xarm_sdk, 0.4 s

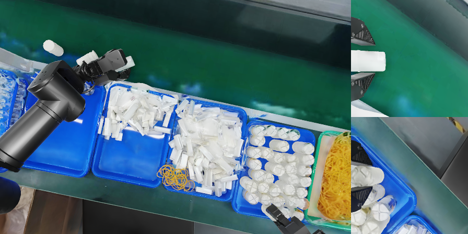R 135 -502 137, 1 -1 -100, 83 56 0, 37. L 653 -3 31, 40 -28 -87, -88 -37 -29, 51. Camera 424 -180 920, 3 -1 -100, -1 -100 1
right.set_servo_cartesian([135.3, -502.3, 136.9, 179.7, 0.7, 124.1])
right.set_gripper_position(293)
left.set_servo_cartesian([653.2, -3.3, 31.2, -161.6, -23.2, -74.7])
left.set_gripper_position(401)

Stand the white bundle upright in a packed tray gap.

right.set_servo_cartesian([134.2, -503.9, 130.8, 180.0, 1.1, 124.1])
right.set_gripper_position(412)
left.set_servo_cartesian([653.0, -1.0, 26.0, -161.8, -23.2, -74.4])
left.set_gripper_position(186)
